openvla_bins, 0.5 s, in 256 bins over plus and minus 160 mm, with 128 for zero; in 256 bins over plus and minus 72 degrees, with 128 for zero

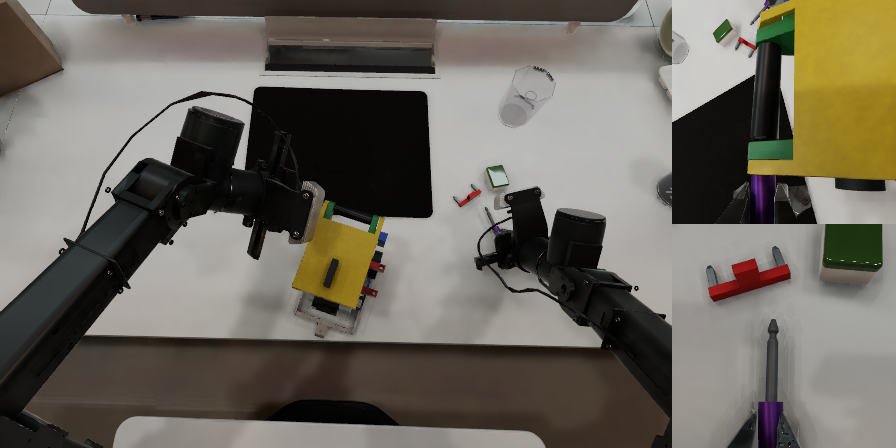R 297 20 778, -18 -28 94, 96 -26 11, 11. L -37 -32 629, 73 8 67, -27 95 18, 11. Camera 756, 0 -35 -94

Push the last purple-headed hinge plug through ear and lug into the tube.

85 123 63 116 109 92 0 128 128 128 128 128 128 0
